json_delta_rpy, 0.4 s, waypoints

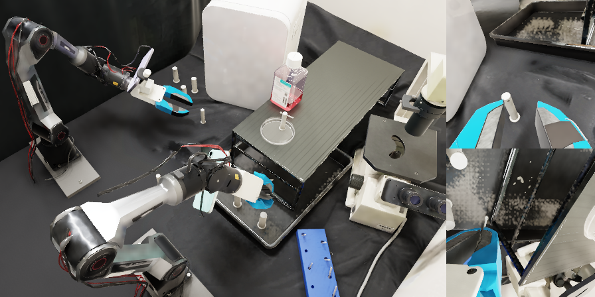R 306 -320 110, 61 -14 -78, 77 34 54, 2. L 384 99 86, 52 -75 -41, -85 -50 -17, 31. Camera -108 -562 904, 44 44 -79, 71 -71 0

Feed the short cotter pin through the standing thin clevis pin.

{"right": {"position": {"x": 4.1, "y": 58.0, "z": 1.9}, "rotation": {"roll": 9.1, "pitch": -5.3, "yaw": -0.5}, "grip": 0.00}, "left": {"position": {"x": -14.2, "y": -9.5, "z": 11.0}, "rotation": {"roll": 5.4, "pitch": -7.0, "yaw": -5.6}}}
